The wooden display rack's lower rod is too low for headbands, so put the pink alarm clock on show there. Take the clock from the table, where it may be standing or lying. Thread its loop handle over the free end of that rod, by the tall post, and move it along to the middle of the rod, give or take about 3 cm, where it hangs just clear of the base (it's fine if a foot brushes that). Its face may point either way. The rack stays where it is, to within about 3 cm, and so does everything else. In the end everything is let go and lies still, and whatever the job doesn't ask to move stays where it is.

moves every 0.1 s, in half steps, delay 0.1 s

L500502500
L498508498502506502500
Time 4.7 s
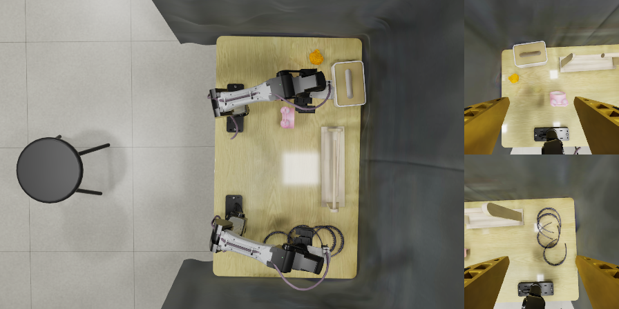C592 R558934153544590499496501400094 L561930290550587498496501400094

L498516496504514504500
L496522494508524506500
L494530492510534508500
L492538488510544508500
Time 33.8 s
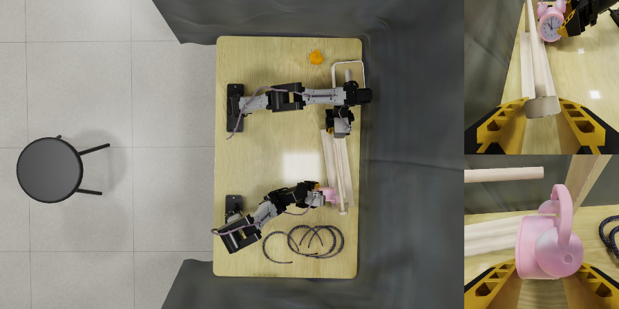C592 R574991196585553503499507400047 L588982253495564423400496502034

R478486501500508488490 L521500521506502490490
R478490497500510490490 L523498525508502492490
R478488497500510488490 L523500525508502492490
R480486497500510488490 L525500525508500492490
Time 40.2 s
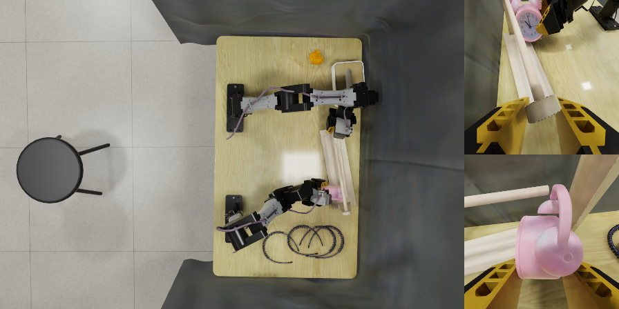C592 R583990197586552502496511401047 L589982254483565426402495518034

R494506496 L508500508
R494506496 L506498502
R496504496 L506498500
R496504496 L506498500
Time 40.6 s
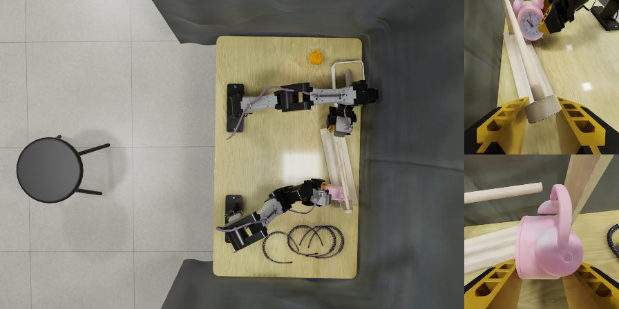C592 R582990196585552501495510401047 L589982255484565426401495516034

R496504498 L504498498
R496504498
R496504498
R496504500
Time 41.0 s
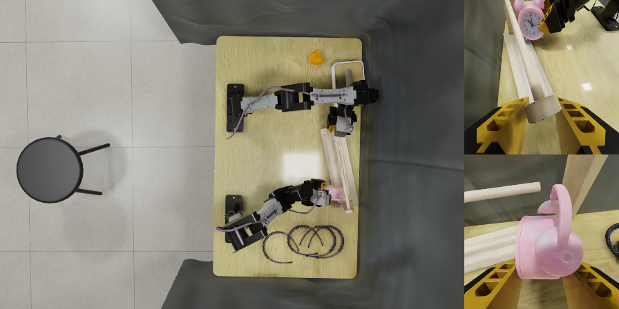C592 R582991196585552500495510401047 L590982255484565426401495516034

hold
hold
hold
hold
R500498500502498500490 L502498498500500498517
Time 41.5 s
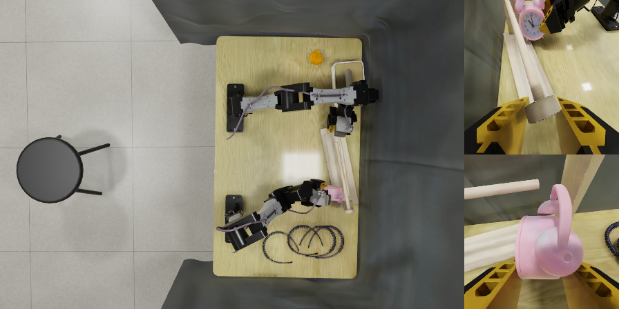C592 R582991196585553500494510401047 L590982255484565426401495516034

R498496500 L502500500500500498517
R496492500504496504490 L500498500500488500512
R496488500506494508490 L496498500500476500500
R500476502510492506490 L486494500500462502500
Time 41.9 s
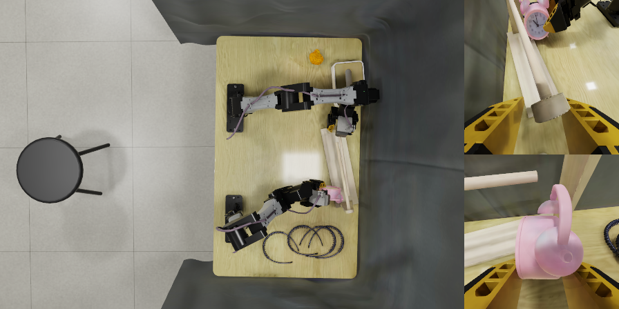C592 R580992194582557500494509401047 L593986255493567426401501510050

R504474506510492506490 L482478499498452502500
R508472510510492502490 L480468499498450506500
R518460517512492496490 L476472499496452512500
R524456517512494492490 L476482499496466514500
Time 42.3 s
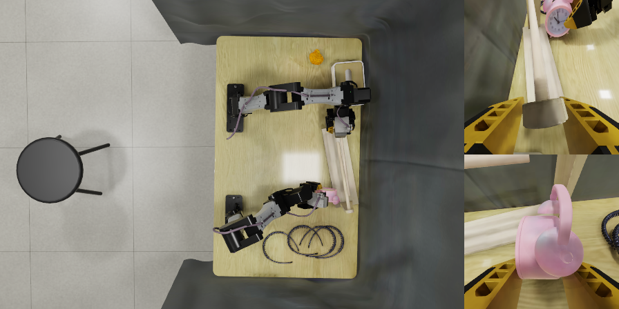C592 R577994193578563502496509400047 L593984256512567426401507491050

R524456515510496490490 L476490499496478516500
R526456515510496488490 L480492499498488512500
R524458513508496490490 L482492499498494508500
R520466511506498492490 L482490499
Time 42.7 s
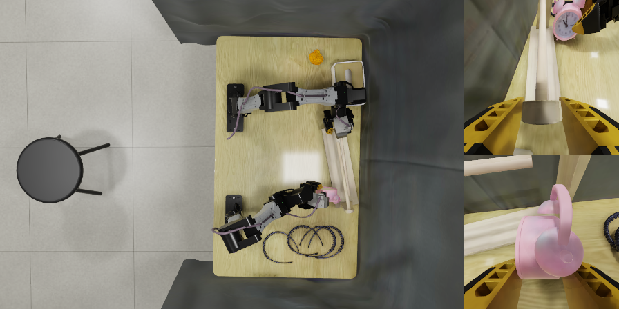C592 R579991195580560505497512401047 L592984256514567427402501482050

R512480508504498494490 L482490499
R504494504 L486490500
L492490500
L494496500
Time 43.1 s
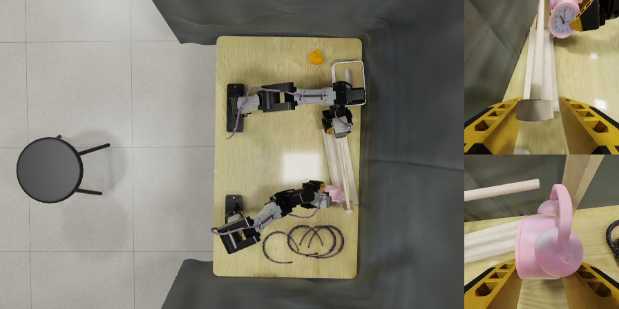C592 R580989195580559507498514401047 L591982255514566427402501481050

L494502500
L496502502
hold
hold
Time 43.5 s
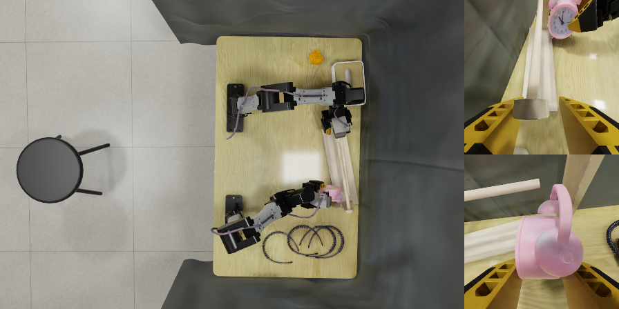C592 R580989196580559507498514401047 L590983256514566426402499481050

hold
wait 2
L500500500500500498470
L500500500500500498470
L500500498500500498485
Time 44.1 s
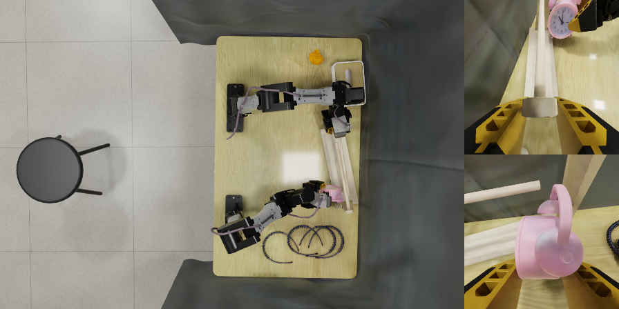C592 R580989196581559507498514401047 L590982256514566426402499481033

L502500498502500498488
L502500498502500498488
L502500498502500500488
L502500498502502500490
R498500498500498502490
L504500500500504498490
R498500496 L504500502500506498490
R496498498500498504490 L504500500500510498490
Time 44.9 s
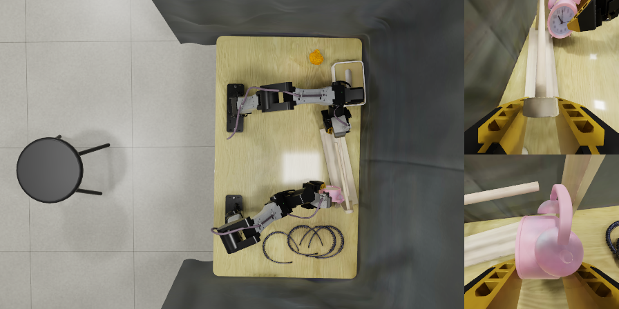C592 R581989195580559507498514401047 L590982256514566426402499481033

R496498498 L506500500500512498490
R498496500500498504490 L508504498498510498490
R500492502 L508508496498508498490
R502490502 L506510496496506500490
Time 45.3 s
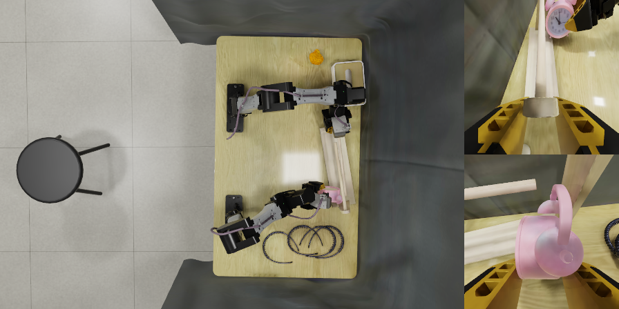C592 R579990194579561506498513401047 L590981256512567427401501485033

R504488504 L504510496
R504490502 L504510496
L502508496
L502506498
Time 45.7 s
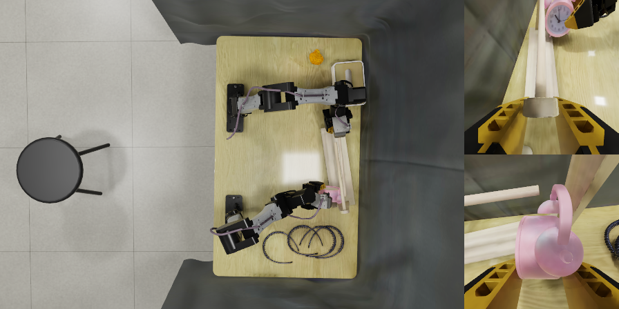C592 R580989195579561507499513401047 L591982256510567426401501487033

hold
hold
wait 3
R498500500500498502490 L500500500500502500490
R498500498 L498500500500506500490
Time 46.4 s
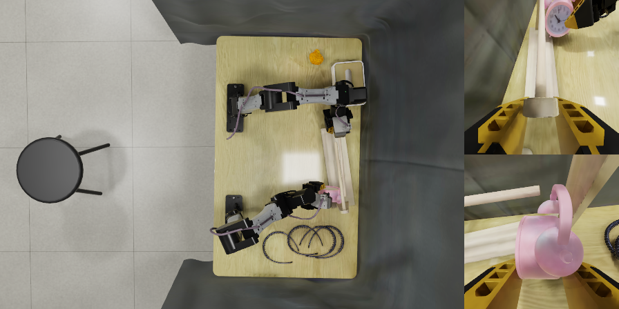C592 R580989195579561507499513401047 L591982256510566426401500487033

R498498498498498502490 L500500500500508500490
R498498498496496504490 L500500500500508498490
R498500496496496504490 L502498500500508498490
L500500500500506498490
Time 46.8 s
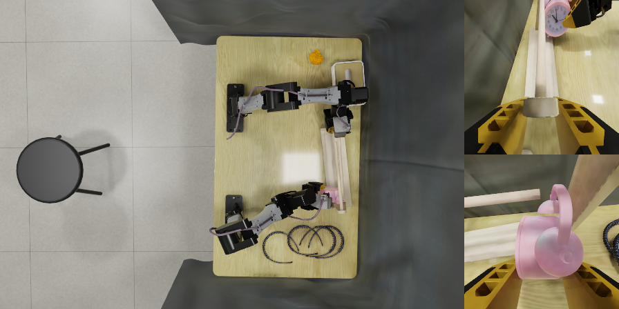C592 R579988194577563507500512401047 L590982256506566425400499491033

R498500498 L502500500500506496490
hold
hold
hold
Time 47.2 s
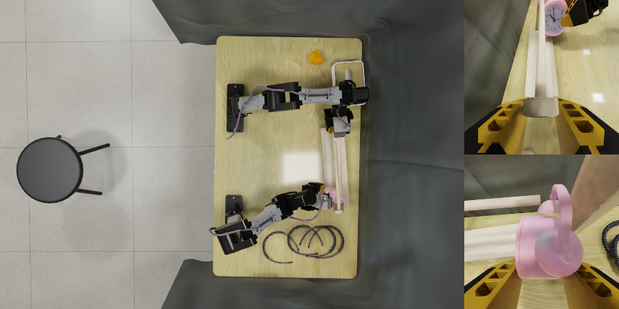C592 R579988194577563508501511401047 L590982255505566425400500494033

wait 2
R500502500
hold
R502502502500502500490 L500500500500502500490
R504502504500504498490 L500500500500504500490
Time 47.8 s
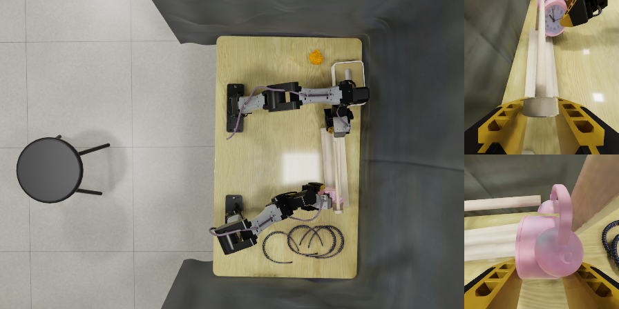C592 R579988194577563508501511401047 L590982255504566425400500494033

R504502506500508498490 L500500500502506500490
R506504506500510496490 L500500502502508500490
R508504506500512496490 L500500502502508500490
R506508508500510496490 L500500502502506498490
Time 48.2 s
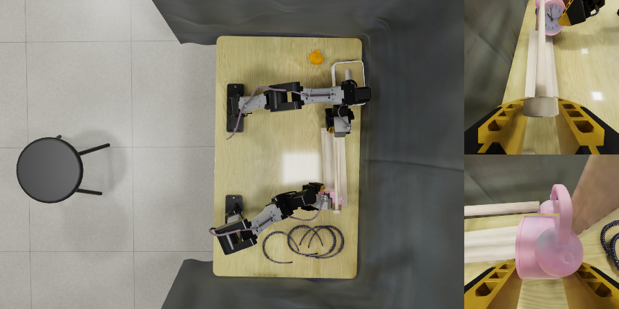C592 R580988194578562505498512401047 L591982255502566425400500498033

R506510508500508498490
R504510506498508498490 L498500500502504498490
R504512504498506500490
R504510504498506500490
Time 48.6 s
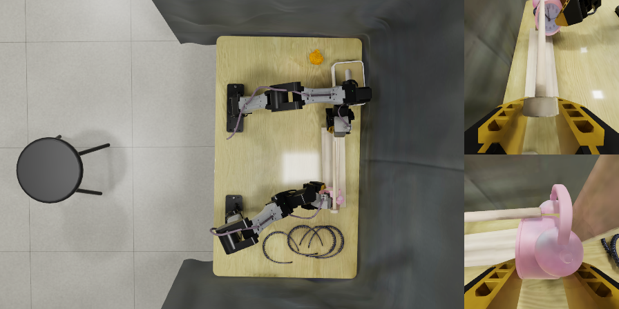C592 R580988194579561504496511401047 L591982255501566425400502500033

R504510502
R502508502
R502510502
R502508502
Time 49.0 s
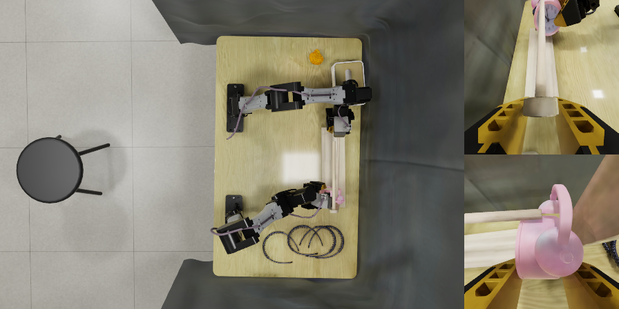C592 R581989194579561503495511401047 L591982255501566425400501500033

R500506502
hold
hold
hold
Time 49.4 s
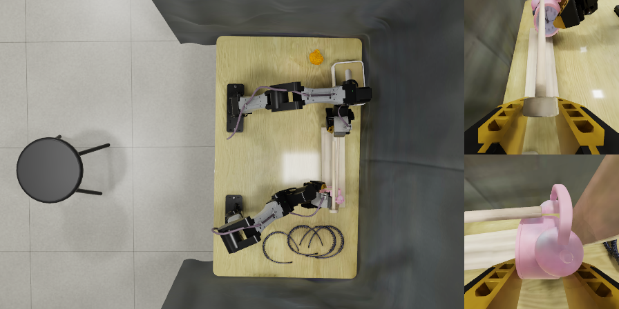C592 R581989195579561502494511401047 L590982255501566425400501500033

hold
R502502502500500498490
R504502502500500496490
R508506504498500492490
R508510502496500488490
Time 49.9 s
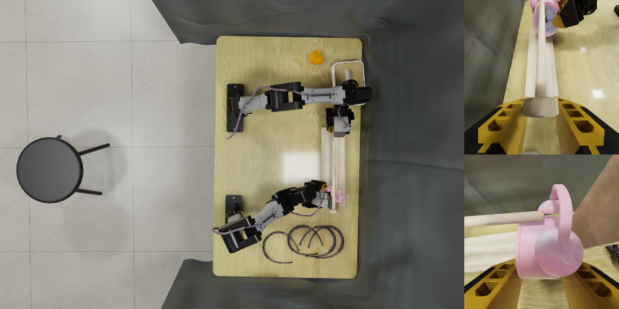C592 R582988196581558502494512401047 L591982256501566425400501500033

R504514504494500486490
R500516502492498486490
R496516506492496488490
R494516508492496490490
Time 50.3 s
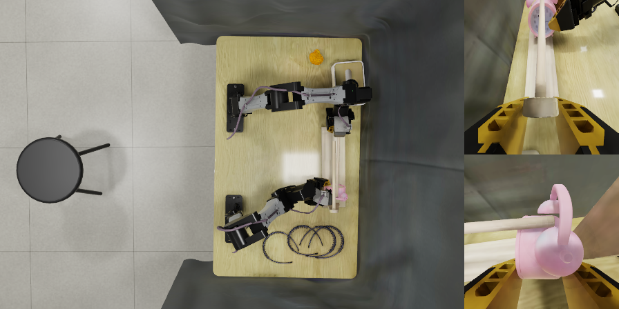C592 R586989198587549503496513401047 L591982256501567425400501500033

R492518516492494492490
R489518524492494494490
R489518532490492496490
R487520536488492500490
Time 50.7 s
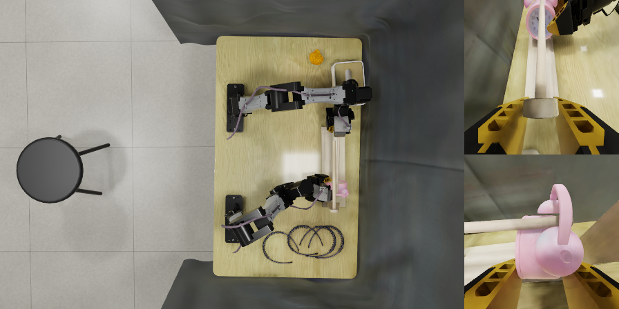C592 R586989204590543506500512401047 L591982256501567426400501500033

R491518542484494502490
R497508550482494499490
R502498556482496499490
R501500550480500499490
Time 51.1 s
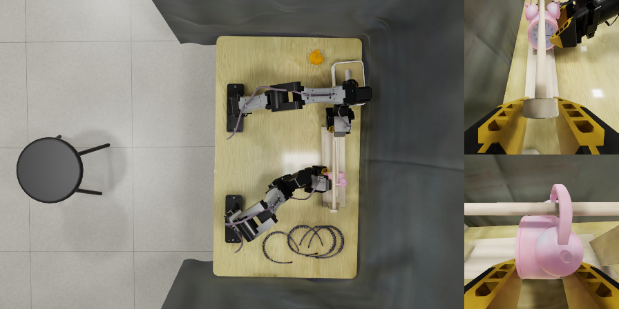C592 R585990215590544507505506400047 L591982256501567426400501500033

R501502536482502499490
R499502526482504499490
R499504518484504502490
R500504516484504502490
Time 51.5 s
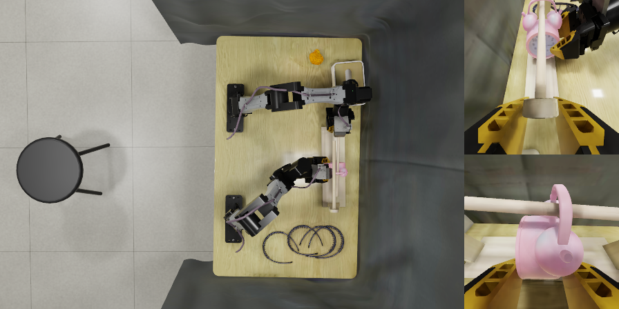C592 R585990221590544505505500400047 L591982256501567426400501500033

R500504512488504500490
R500504508488502500490
R500506502490502502490
R500506504490502502490
